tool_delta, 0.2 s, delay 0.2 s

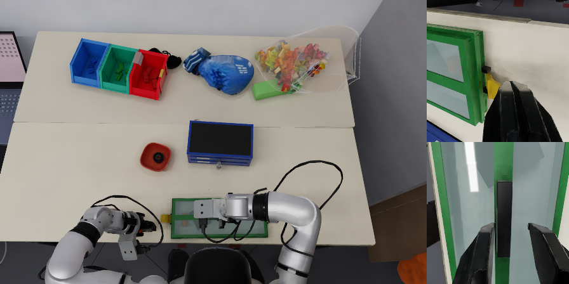R 38 954 158, -17 98 4, -2 -5 100, 26. L -159 971 119, 48 88 1, -88 48 -1, 0. Camera 1018, 2 93 37, 100 -2 0

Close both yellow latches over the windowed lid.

R446495484503511501501 L500500500500500500500
